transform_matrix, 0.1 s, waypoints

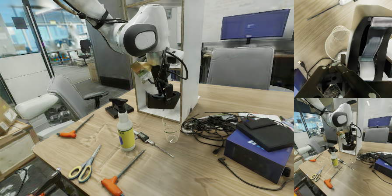R 623 -63 216, 17 1 -99, 60 79 11, 58. Camera 125 -341 486, 73 54 -42, 56 -82 -8
matrix: -0.784 0.598 0.170 0.623 0.608 0.794 0.011 -0.063 -0.128 0.112 -0.985 0.216; gripper: 0.058

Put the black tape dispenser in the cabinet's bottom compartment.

matrix: -0.886 0.398 0.236 0.666 0.440 0.883 0.164 -0.031 -0.143 0.249 -0.958 0.208; gripper: 0.018
